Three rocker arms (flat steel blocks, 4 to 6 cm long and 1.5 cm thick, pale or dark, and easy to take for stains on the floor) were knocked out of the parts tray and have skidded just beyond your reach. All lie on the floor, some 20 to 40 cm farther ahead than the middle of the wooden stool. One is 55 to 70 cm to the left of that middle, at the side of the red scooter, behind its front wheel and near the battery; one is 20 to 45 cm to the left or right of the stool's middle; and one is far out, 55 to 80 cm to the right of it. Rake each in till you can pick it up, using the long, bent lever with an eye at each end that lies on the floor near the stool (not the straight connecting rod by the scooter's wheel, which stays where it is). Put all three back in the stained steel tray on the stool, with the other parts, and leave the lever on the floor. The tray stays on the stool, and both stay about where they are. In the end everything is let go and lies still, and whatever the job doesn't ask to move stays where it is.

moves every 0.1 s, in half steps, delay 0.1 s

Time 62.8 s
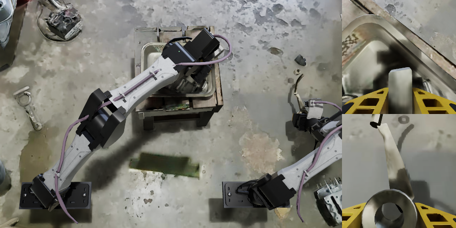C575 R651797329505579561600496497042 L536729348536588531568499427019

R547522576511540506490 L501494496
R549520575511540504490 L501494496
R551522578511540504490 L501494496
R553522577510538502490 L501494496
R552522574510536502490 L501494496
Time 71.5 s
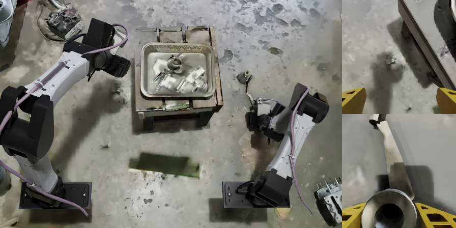C575 R609825336495583555599498513042 L463735354519591536589500454069

R491478488497492501490 L458590491485484505506
R513470498500498500490 L460592498490482505506
R528462504502502501490 L456602497488480504500
R531460509504502501490 L457592491487480506500
R548462520508508501490 L465594492488480504500
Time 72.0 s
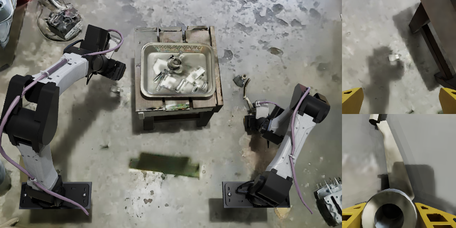C575 R608824332493584553599500513042 L457749355515593534592499460074

R560464528511510500490 L474594497490480503500
R569468533511512500490 L475604497490480503500
R561486532509510499490 L477610498488478504500
R545502529509506499490 L483608505490478503500
R526514518506504500490 L487592512495480502500
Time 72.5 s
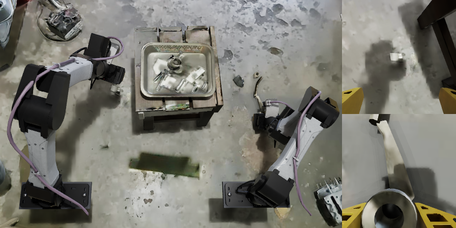C575 R618822335498582557600499505042 L454766357512594532595499468074

R506518500 L491584518497480501500
R494518487496500505490 L493582519499480502500
R496508492 L493586514497480503500
L491594507495482502500
L491590507495482502500
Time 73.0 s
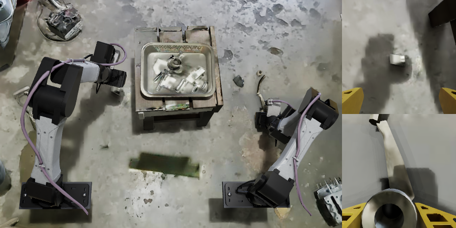C575 R620824336499581558600499503042 L454783359509595531597499476074

L494580506495484502500
L492558505497486501500
L494548506499488502500
L494544504499490502500
L495544502499492502500
